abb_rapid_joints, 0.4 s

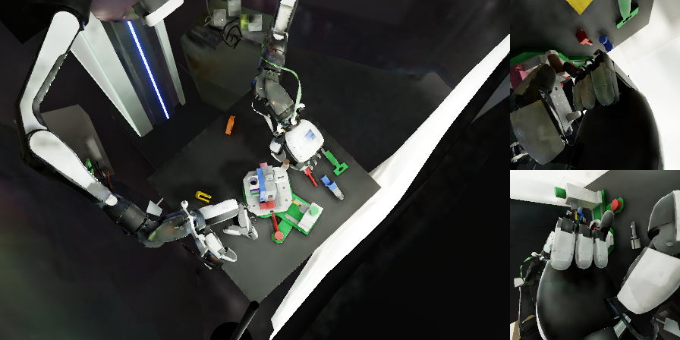R joints -32 -68 97 104 -55 110, 582 -201 107, 51 1 -86, 4 -100 1, 54, tips 35 114 71, 39 35 78, 22 74 5, 36 74 -9, 47 74 -25. L joints 22 -78 65 -102 -53 134, 498 44 59, 12 -71 -69, 95 27 -12, 14, tips 44 -91 73, 42 -48 75, 28 -73 16, 41 -70 3, 56 -67 -11. Camera 691 -271 1244, -19 19 -96, 70 71 0
T_ROB_R: MoveAbsJ [-32.4,-67.9,97.0,104.2,-55.1,110.1], vmax, fine, tool0;
T_ROB_R: g_MoveTo 54.3;
T_ROB_R: Set_thumb [34.5,114.4,71.3];
T_ROB_R: Set_index [39.0,35.2,77.7];
T_ROB_R: Set_middle [21.7,74.2,4.8];
T_ROB_R: Set_ring [36.2,73.7,-9.3];
T_ROB_R: Set_little [47.1,74.0,-25.0];
T_ROB_L: MoveAbsJ [22.1,-78.5,65.1,-102.3,-53.2,134.1], vmax, fine, tool0;
T_ROB_L: g_MoveTo 13.6;
T_ROB_L: Set_thumb [43.5,-90.9,72.6];
T_ROB_L: Set_index [42.3,-48.4,75.3];
T_ROB_L: Set_middle [27.9,-72.7,16.4];
T_ROB_L: Set_ring [41.3,-70.2,2.7];
T_ROB_L: Set_little [55.8,-67.4,-11.5];

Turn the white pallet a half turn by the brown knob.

T_ROB_R: MoveAbsJ [-32.3,-67.9,97.0,104.2,-55.1,110.1], vmax, fine, tool0;
T_ROB_R: g_MoveTo 60.0;
T_ROB_R: Set_thumb [34.6,114.0,71.3];
T_ROB_R: Set_index [39.0,35.4,77.6];
T_ROB_L: MoveAbsJ [22.2,-78.5,65.0,-102.3,-53.3,134.0], vmax, fine, tool0;
T_ROB_L: g_MoveTo 33.3;
T_ROB_L: Set_thumb [43.7,-96.7,74.3];
T_ROB_L: Set_index [42.4,-45.3,76.5];
